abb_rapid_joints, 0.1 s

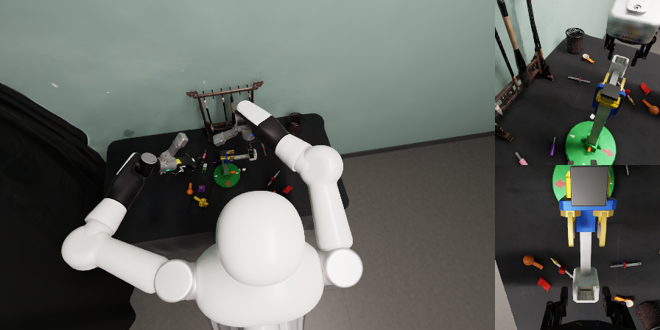R joints 113 -5 -133 -44 52 34 80, 520 -28 237, -2 -4 -100, 100 4 -2, 44. L joints -98 63 112 -85 -70 16 -43, 507 206 215, 32 -70 -64, -88 -46 7, 21. Camera -40 21 1267, 43 -2 -90, -10 -99 -2
T_ROB_R: MoveAbsJ [113.1,-5.1,-132.9,-44.0,52.1,34.2,79.6], vmax, fine, tool0;
T_ROB_R: g_MoveTo 44.2;
T_ROB_L: MoveAbsJ [-97.9,63.2,112.5,-85.4,-70.5,16.2,-43.0], vmax, fine, tool0;
T_ROB_L: g_MoveTo 21.3;

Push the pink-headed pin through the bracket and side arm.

T_ROB_R: MoveAbsJ [117.6,4.1,-130.1,-54.5,59.6,34.3,71.4], vmax, fine, tool0;
T_ROB_R: g_MoveTo 45.3;
T_ROB_L: MoveAbsJ [-95.0,59.7,112.4,-85.8,-77.2,23.9,-28.4], vmax, fine, tool0;
T_ROB_L: g_MoveTo 20.8;
